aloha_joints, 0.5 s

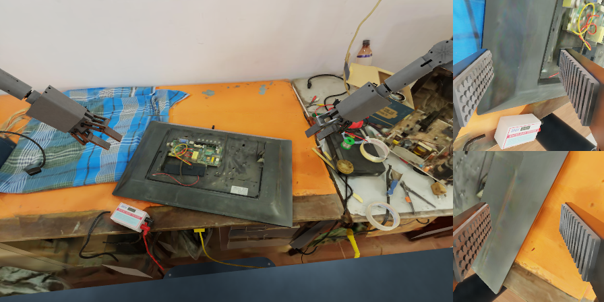R joints -78 37 89 -106 99 78 23, 480 -329 131, 8 54 -84, 18 -83 -52, 52. L joints 40 54 -61 -82 -96 82 -38, 511 297 129, -6 -59 -81, -3 -81 59, 51. Torso joints 26. Base. Head -6 53. Camera 61 -5 634, 60 -6 -80, -10 -100 1
[0.699, 0.950, -1.061, -1.436, -1.682, 1.435, -0.659, 0.63, -1.364, 0.642, 1.550, -1.846, 1.726, 1.369, 0.397, 0.65, 0.026, 0.000, 0.000, 0.000, -0.099, 0.920]

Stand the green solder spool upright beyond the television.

[0.699, 0.950, -1.062, -1.436, -1.682, 1.435, -0.659, 0.66, -1.573, 0.596, 1.834, -1.882, 1.663, 1.468, -0.048, 0.66, 0.026, 0.000, 0.000, 0.000, -0.099, 0.918]
